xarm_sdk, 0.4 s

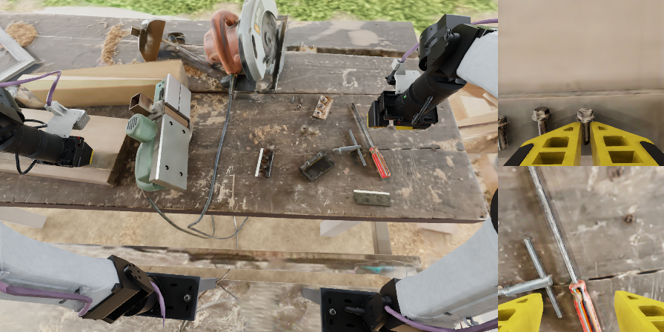R 396 -279 83, 18 0 -98, -2 -100 0, 50. L 284 445 52, 27 -2 -96, -5 -100 0, 6. Camera 52 3 556, 42 7 -91, 8 -100 -4
right.set_servo_cartesian([395.9, -278.9, 83.3, -180.0, -10.6, -1.2])
right.set_gripper_position(447)
left.set_servo_cartesian([283.5, 444.7, 51.8, 179.8, -15.6, -3.1])
left.set_gripper_position(54)

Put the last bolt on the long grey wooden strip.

right.set_servo_cartesian([395.9, -278.9, 83.3, -180.0, -10.5, -1.2])
right.set_gripper_position(452)
left.set_servo_cartesian([279.4, 440.1, 43.7, 178.5, -15.1, -3.2])
left.set_gripper_position(0)
